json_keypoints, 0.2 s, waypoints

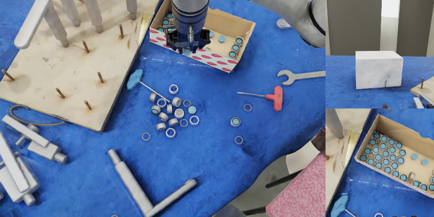R 437 -266 165, 11 -19 -98, -69 -72 6, 22. L 425 333 203, 93 -25 -27, -25 -97 4, 63. Camera 216 35 742, 26 -26 -93, -71 -70 0
{"right": {"points": [423.6, -243.9, 282.4, 451.0, -251.4, 164.0, 422.0, -281.6, 166.6]}, "left": {"points": [313.3, 363.8, 235.4, 414.3, 293.3, 204.9, 435.3, 373.3, 201.6]}}

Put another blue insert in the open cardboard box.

{"right": {"points": [434.4, -300.7, 262.5, 455.7, -319.6, 145.5, 440.7, -332.8, 146.6]}}
